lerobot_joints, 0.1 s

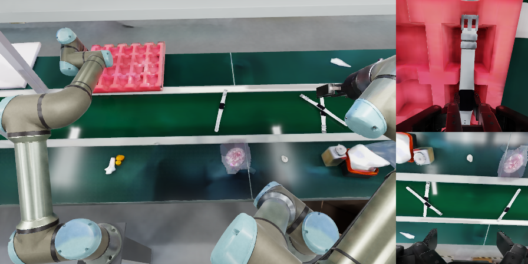R joints 45 -127 111 -96 -70 -41, 377 -432 429, 48 2 -88, -2 100 1, 88. L joints 94 -31 50 -127 -91 3, 899 569 50, 30 2 -95, -3 100 1, 23. Camera -99 -4 1026, 51 0 -86, -2 -100 -1
{"right_j1.pos": 45.3, "right_j2.pos": -126.6, "right_j3.pos": 110.9, "right_j4.pos": -95.7, "right_j5.pos": -69.9, "right_j6.pos": -41.3, "right_grip.pos": 100, "left_j1.pos": 94.2, "left_j2.pos": -31.3, "left_j3.pos": 50.3, "left_j4.pos": -127.1, "left_j5.pos": -90.9, "left_j6.pos": 2.8, "left_grip.pos": 26}

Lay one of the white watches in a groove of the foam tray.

{"right_j1.pos": 45.3, "right_j2.pos": -126.6, "right_j3.pos": 110.9, "right_j4.pos": -95.7, "right_j5.pos": -69.9, "right_j6.pos": -41.3, "right_grip.pos": 100, "left_j1.pos": 94.1, "left_j2.pos": -31.1, "left_j3.pos": 50.5, "left_j4.pos": -127.4, "left_j5.pos": -90.8, "left_j6.pos": 2.8, "left_grip.pos": 0}
